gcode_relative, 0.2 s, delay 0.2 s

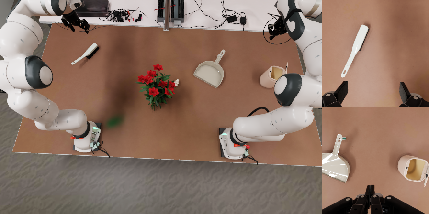R 542 -641 426, -2 -4 -100, -5 -100 4, 4. L 584 536 354, 2 -1 -100, -12 -99 0, 89. Camera -184 -8 1227, 31 1 -95, 5 -100 1

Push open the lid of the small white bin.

T1 G91 G1 X-1.8 Y-20.1 Z-18.3 A0.2 B0.4 C1.0 S0.0
T2 G91 G1 X1.0 Y13.8 Z-22.7 A-0.1 B-1.2 C-2.2 S88.6
